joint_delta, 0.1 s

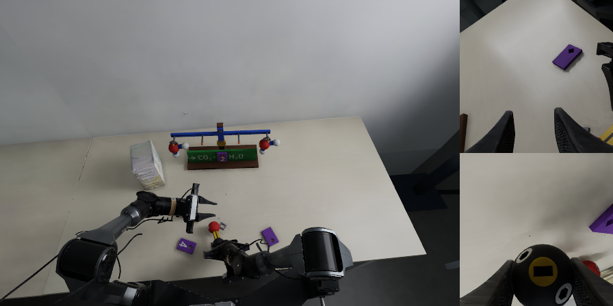R joints 82 102 -37 -89 26 -19, 140 19 51, 50 38 -78, -16 92 35, 46. L joints -18 95 -41 98 -58 -21, 233 31 173, 2 -88 -47, -87 22 -45, 33. Camera -87 -25 983, 56 -3 -83, -9 -100 -3

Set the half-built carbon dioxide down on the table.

R502516514451522551454 L500500500500500500501
